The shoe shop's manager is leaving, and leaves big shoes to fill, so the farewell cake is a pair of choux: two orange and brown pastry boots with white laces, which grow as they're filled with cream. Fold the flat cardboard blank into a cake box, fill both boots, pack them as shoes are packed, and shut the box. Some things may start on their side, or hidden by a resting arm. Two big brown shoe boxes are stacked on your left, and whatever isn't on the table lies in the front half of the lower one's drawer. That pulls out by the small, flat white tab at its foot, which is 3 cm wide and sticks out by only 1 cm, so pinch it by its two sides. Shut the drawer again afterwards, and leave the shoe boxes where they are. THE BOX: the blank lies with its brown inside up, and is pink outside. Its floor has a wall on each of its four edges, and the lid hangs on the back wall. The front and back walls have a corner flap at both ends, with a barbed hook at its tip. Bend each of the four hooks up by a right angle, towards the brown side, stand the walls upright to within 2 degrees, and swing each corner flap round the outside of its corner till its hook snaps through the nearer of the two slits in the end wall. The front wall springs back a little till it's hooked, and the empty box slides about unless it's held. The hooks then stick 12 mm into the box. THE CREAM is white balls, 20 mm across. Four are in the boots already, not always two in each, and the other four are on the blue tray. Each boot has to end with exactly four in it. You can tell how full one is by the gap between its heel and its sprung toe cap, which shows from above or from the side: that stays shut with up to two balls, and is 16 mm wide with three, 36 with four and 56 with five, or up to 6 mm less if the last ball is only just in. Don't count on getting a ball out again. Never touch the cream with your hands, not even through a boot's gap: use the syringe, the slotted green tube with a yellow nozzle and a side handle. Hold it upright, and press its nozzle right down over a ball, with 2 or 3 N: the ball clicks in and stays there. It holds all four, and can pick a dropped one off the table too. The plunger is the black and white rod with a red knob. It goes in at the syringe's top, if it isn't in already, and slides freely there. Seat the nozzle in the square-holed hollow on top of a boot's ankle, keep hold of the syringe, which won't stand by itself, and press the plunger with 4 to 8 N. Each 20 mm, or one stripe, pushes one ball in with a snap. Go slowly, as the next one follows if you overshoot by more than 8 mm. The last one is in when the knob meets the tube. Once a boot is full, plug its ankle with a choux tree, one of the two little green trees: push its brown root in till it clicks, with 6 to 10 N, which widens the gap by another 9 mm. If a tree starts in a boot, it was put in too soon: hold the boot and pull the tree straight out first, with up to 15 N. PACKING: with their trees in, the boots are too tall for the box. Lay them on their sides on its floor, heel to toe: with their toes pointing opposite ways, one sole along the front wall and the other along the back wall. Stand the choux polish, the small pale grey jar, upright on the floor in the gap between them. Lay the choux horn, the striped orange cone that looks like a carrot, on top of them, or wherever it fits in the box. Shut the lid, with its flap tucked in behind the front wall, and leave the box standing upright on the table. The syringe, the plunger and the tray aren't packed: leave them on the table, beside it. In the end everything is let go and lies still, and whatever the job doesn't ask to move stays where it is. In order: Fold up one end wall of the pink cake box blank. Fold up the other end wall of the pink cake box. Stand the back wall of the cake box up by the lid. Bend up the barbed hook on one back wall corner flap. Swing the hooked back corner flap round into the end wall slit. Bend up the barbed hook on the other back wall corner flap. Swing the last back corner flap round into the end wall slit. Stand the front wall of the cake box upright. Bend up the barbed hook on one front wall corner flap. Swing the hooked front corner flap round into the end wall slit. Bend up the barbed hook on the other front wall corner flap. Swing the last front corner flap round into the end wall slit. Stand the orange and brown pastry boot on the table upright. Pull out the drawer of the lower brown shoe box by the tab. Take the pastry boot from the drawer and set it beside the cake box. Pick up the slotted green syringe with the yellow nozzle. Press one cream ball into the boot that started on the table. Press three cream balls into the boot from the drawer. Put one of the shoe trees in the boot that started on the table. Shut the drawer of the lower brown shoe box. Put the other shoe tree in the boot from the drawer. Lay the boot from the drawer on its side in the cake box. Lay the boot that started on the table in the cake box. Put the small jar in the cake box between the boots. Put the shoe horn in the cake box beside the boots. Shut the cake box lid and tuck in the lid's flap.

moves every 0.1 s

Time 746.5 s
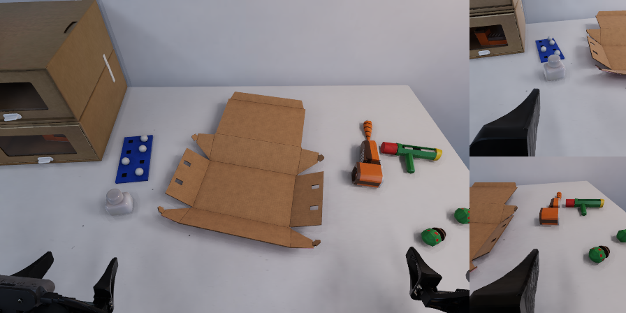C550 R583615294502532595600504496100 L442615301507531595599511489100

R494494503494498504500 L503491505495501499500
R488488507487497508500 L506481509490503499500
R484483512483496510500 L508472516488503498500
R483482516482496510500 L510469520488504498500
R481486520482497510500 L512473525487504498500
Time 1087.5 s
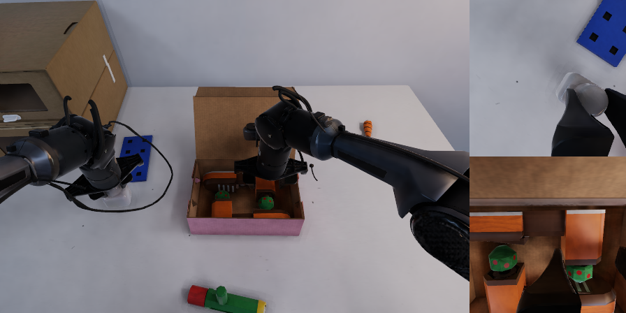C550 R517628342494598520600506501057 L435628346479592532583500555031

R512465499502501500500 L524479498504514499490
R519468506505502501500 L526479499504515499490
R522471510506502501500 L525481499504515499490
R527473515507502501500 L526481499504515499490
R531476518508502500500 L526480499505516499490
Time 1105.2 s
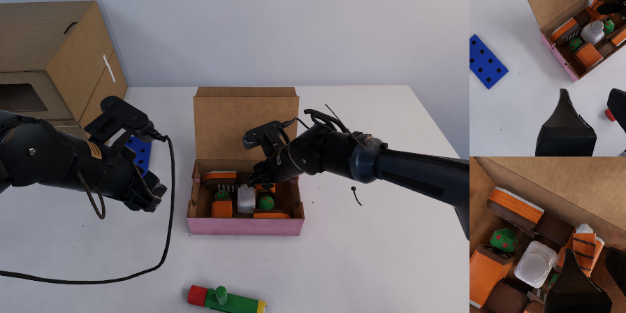C550 R518626346472586543586502551036 L471596319528585544577507437045

R506456490 L474504488501483497500
R502454499503503503500 L475504488501484497500
R499452507506505505500 L475505488501484497500
R498452511507506506500 L475505488501484498500
R498451516508506506500 L475505488501484498500
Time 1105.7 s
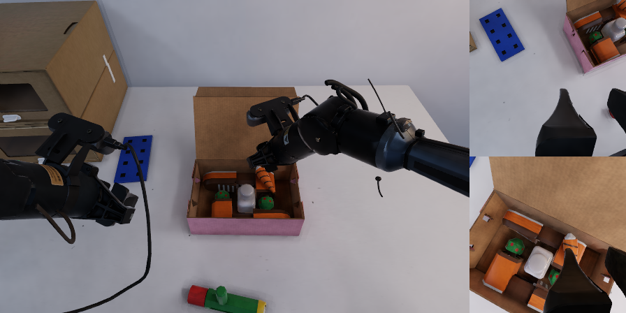C550 R518610347471583548588504547036 L460596315521583552590505456045

R497450518509507506500 L475505487501484498500
R497450520509508506500 L474505486500484498500
R498450521509509506500 L473506484500483498500
R498451522509509506500 L472507483499482497500
R498458520508508506500 L474507484499484497500
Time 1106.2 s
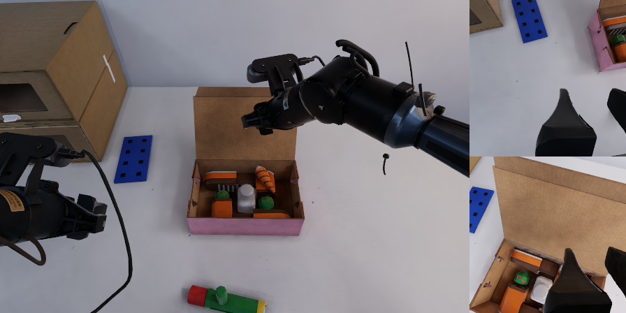C550 R516592355470573562593506537036 L448595311510581558598503478045

R497464523508509505464 L470507482499482497500
R496467527507511504464 L467507480500480497500
R496474530506512503480 L478507485499485497500
R497480531504513502500 L492507492498493498500
R497491529502512501500 L501505497
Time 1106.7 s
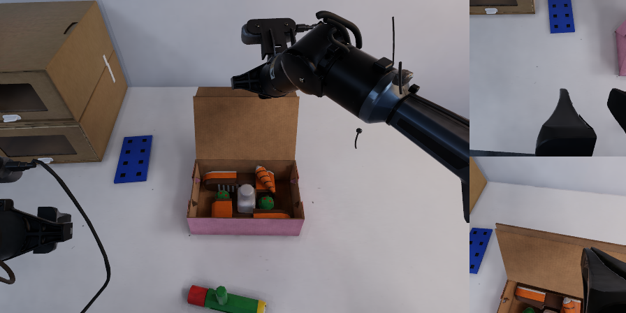C550 R512582367477565572597508524000 L437595307499579561600502498045

R498498526501511500500 L502506498
R500501521500510499500 L502506499
R501499513500507499500 L502506499
R501498510500505499500 L502506499
R501497509500505500500 L502506499
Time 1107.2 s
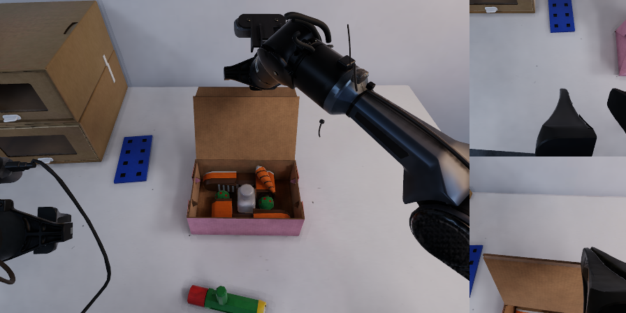C550 R511584375485565574599507514000 L437595307499580561600502499045

R501497509500505500500 L502506499
R501498508500505499500 L502506499
R501498508500504499500 L502506499
R501498508500504499500 L502505499
R502498508500504500500 L501503500
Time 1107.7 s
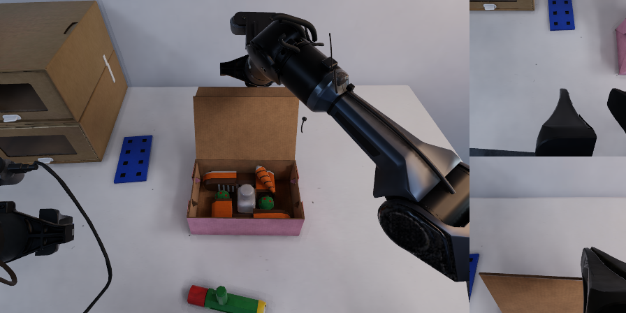C550 R510585378489565575599507509000 L437596307500580560600501499045

R503498504500503500500 L501502500
R503497502 L501502500
R503495500 L501502500
R504494500 L501502500
R504495500 L501502500
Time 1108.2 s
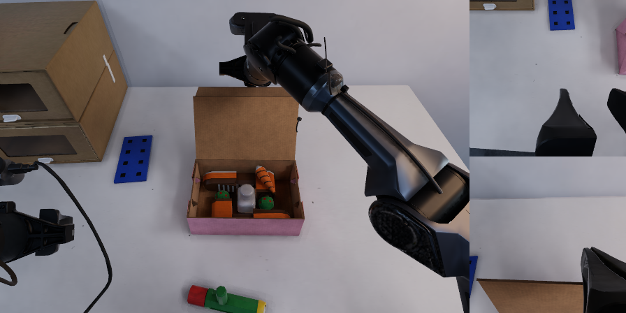C550 R510586379490566575599507507000 L437596307500580560600501499045

R503495500
R503495500
R503495500
R504495500
R504495500
R504495500
R504495500
R504495500
R503502504
R503509508
R503517516
R503524522
R503522514499501499500
R503514504498502498500
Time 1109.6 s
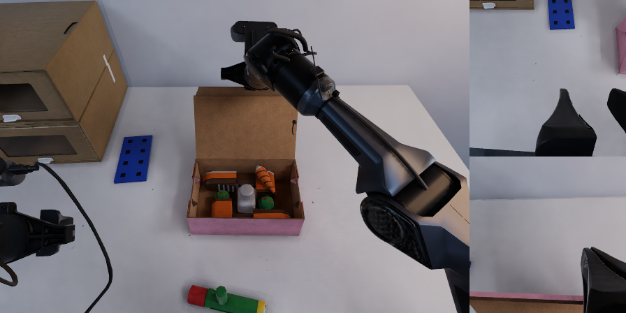C550 R510591384490565576599507507000 L437596306500580559600501499045

R502516495495503497500
R502518491493503497500
R502516483491503496500
R502513476490503496500
R502510468489504496500
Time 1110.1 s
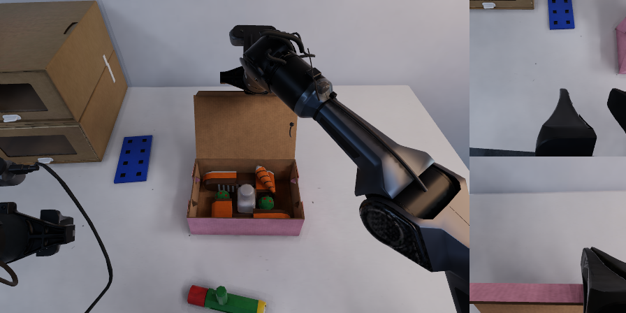C550 R510593380494569572600505504000 L437596306500580559600501499045

R502505465490503497500
R502499461493502498500
R501497457495501499500
R500502454495501499500
R499508454495501499500
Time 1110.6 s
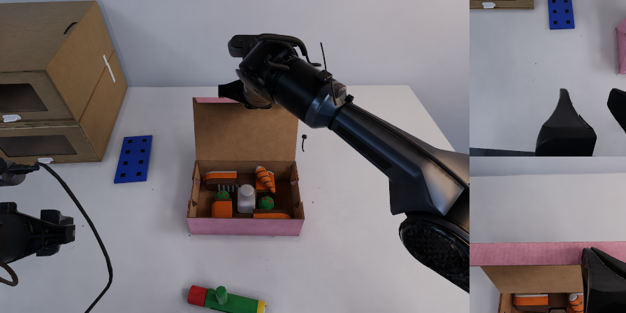C550 R511592365497573568600503502000 L437596307500580559600501499045

R499512454495501499500
R499511455497501500500
R499504459
R499501462
R499504464
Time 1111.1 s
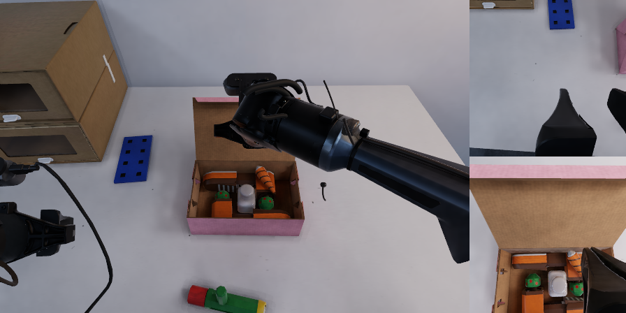C550 R510598346499577564600501501000 L437596307500580559600501499045

R500508464
R500513466500500501500
R499516468498500501500
R500498477
R501478486500500502500
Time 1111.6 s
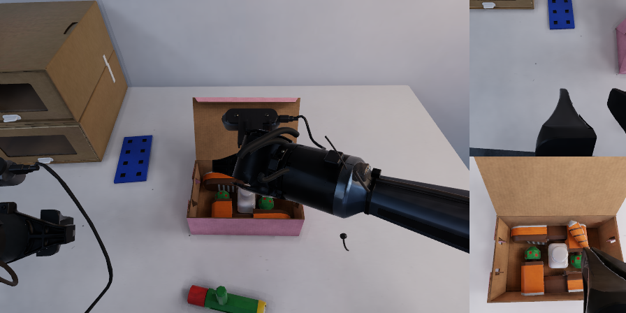C550 R509603333498577563600501502000 L437596307500580559600501499045

R502465484502500502500
R503461477502499502500
R502473471503500502500
R502484472504500501500
R504493478504502500500
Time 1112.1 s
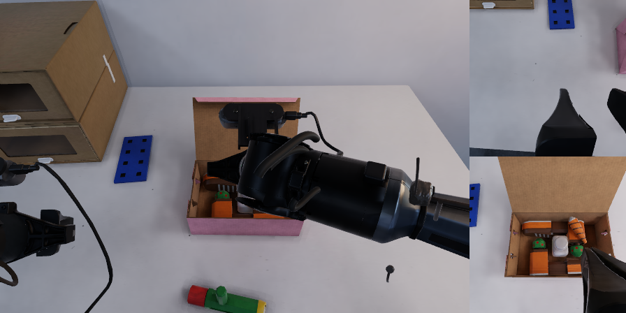C550 R508594324494575566600504504000 L437596307500580559600501499045

R505500484504502499500
R506502488504503499500
R505502490503502499500
R505501491503502499500
R505500492503502499500
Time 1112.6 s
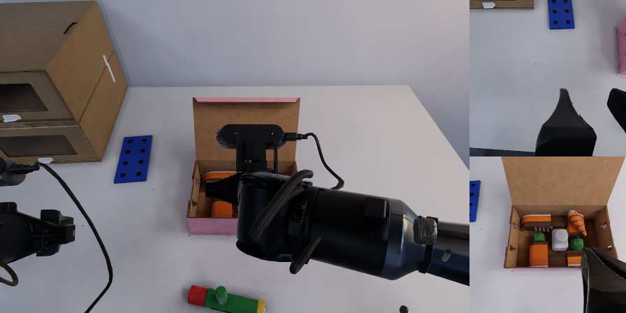C550 R507596318495572569600503504000 L437596307500580559600501499045

R506499493503502499500
R506499493503502499500
R506499494503502499500
R505498496502502499500
R505497499
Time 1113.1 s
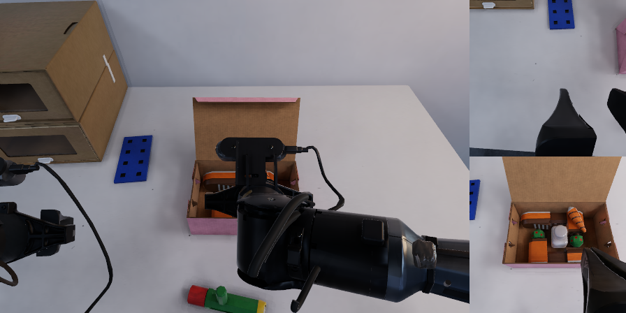C550 R508598316496570571600503503000 L437596307500580559600501499045

R506496500
R506496500
R506496500
R505495500
R505495500
R504496500
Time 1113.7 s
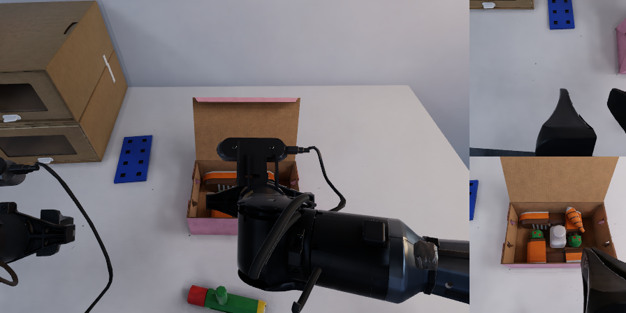C550 R508598316497570571600502502000 L437596307500580559600501499045

R503496501
R503496501
R503496501
R503496501
R503496501
R503497501
R501498500
hold
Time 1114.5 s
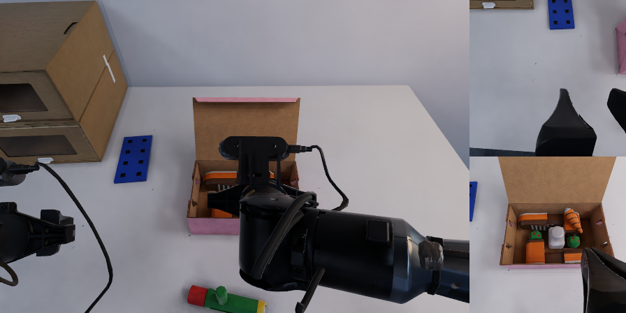C550 R509597316497570572600502502000 L437596307500580559600501499045

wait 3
R500493514502500500500
R501486528503500500500
R501482537504500500500
R499484541504499500500
R497487542504498499500
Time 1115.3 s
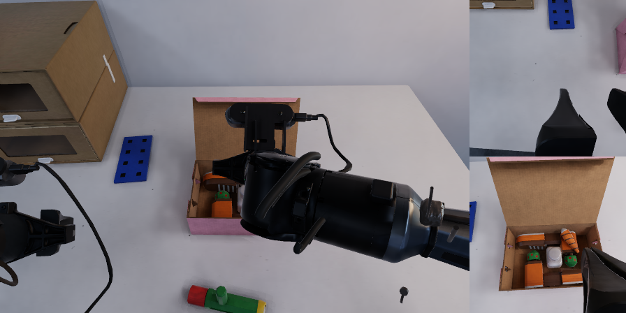C550 R511590327499566575600503499000 L437596307500580559600501499045

R496489542504498499500
R496490542503498499500
R496492543503498499500
R496494543502498499500
R496497543501498500500
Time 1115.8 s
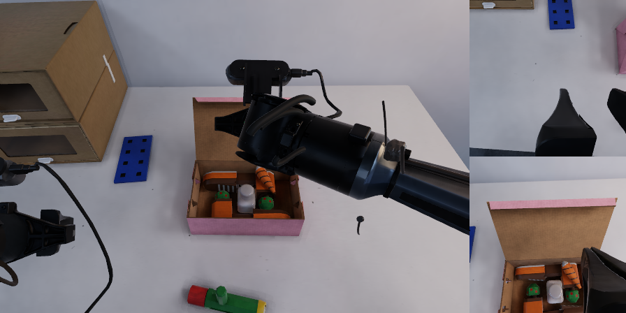C550 R511584344500562579600501499000 L437596307500580559600501499045

R495498544501498500500
R495499543501497500500
R495501544
R496502545501497501500
R496503540
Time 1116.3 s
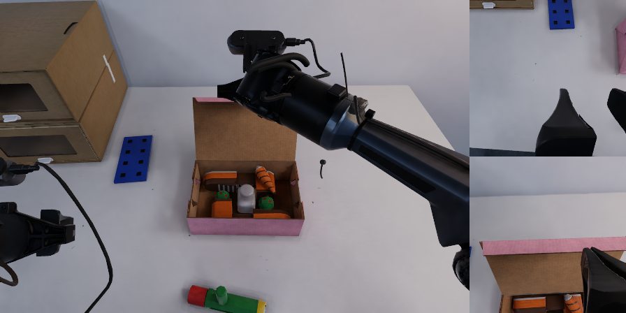C550 R512583362500560580600501499000 L437596307500580559600501499045

R495511536496498501500
R495519533492497502500
R496527532489497501500
R498531530488497501500
R498530524490498500500
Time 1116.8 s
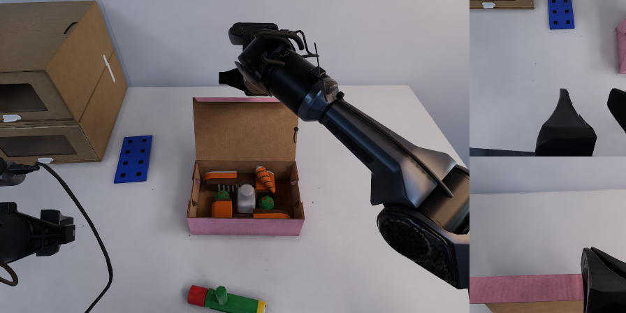C550 R511589376497568573600503501000 L437596307500580559600501499045

R498528517493498500500
R498523507495499500500
R497518499496499501500
R497515495497500501500
R497516493
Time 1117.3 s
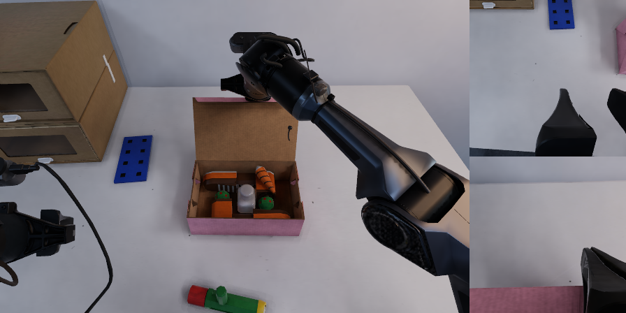C550 R512595378497571571600503501000 L437596307500580559600501499045

R497512485496500500500
R497509477495500499500
R496506469495499499500
R495505465495500500500
R495507460494500500500
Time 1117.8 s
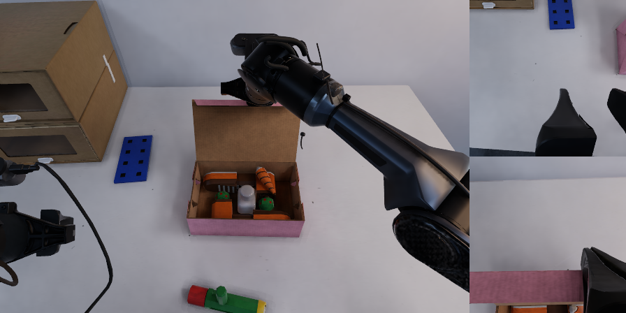C550 R512591369497571570600503501000 L437596307500580559600501499045

R495510456494500500500
R495514453494500499500
R495517453494500499500
R495523454494500499500
R495527454494500499500
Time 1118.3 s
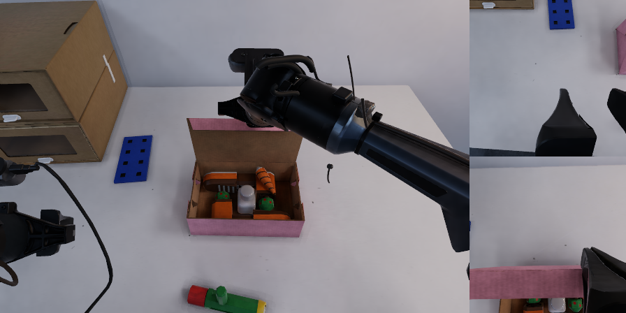C550 R511590351497572569600503501000 L437596307500580559600501499045

R495531455495500500500
R495535457495500500500
R495540460494500499500
R495542462493500499500
R497522474495500500500
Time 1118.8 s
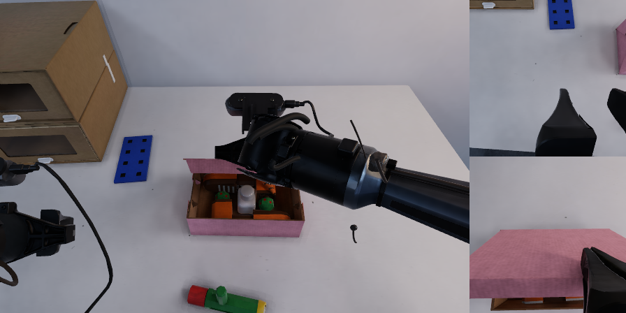C550 R510599335498575566600502501000 L437596307500580559600501499045

R498501484496500500500
R498486484498499501500
R498478479
R498478476500499502500
R498481475501499502500
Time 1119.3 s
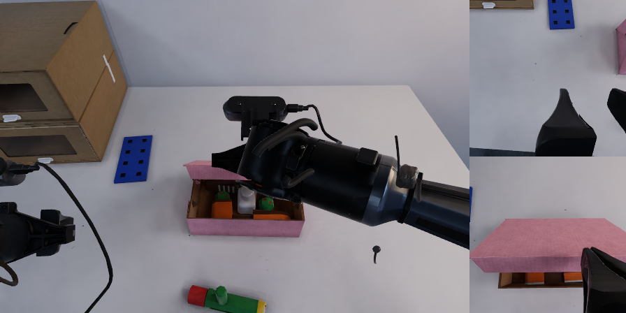C550 R509593328497575565600503502000 L437596307500580559600501499045

R498498478502500502500
R499511483504500501500
R500518488504501499500
R499517492504501500500
R497513494503500501500
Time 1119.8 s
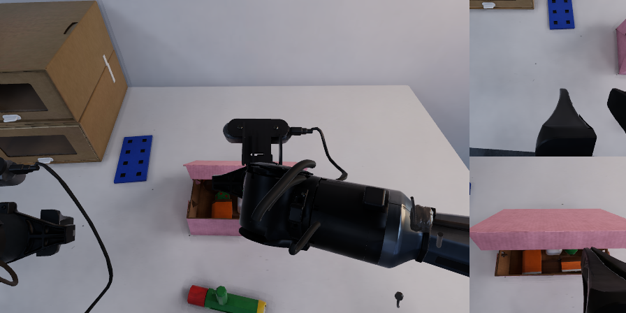C550 R510597321499572569600501500000 L437596307500580559600501499045

R496511495503500501500
R496509495
R497508496
R497509496502499501500
R497510496
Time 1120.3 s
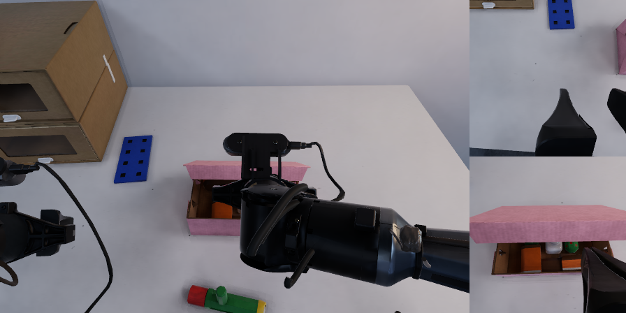C550 R510600319500570571600501500000 L437596307500580559600501499045

R497508496
R497505498
R497503499
R497502499
R497502499
R497502499
R497502499
R497502499
